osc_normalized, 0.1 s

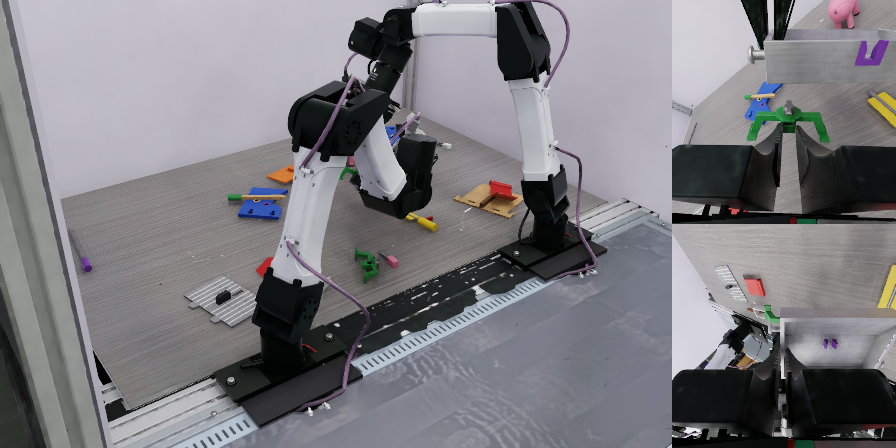R 311 -83 188, 0 57 -82, -15 -81 -56, 4. L 273 -43 117, 98 -17 -11, -20 -81 -55, 16. Camera -726 720 745, 71 -50 -50, -58 -82 0

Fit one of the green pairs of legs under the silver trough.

[0.000, 0.002, 0.002, 0.000, 0.000, 0.000, 1.00, 0.009, 0.010, 0.000, 0.021, 0.008, 0.004, 1.00]
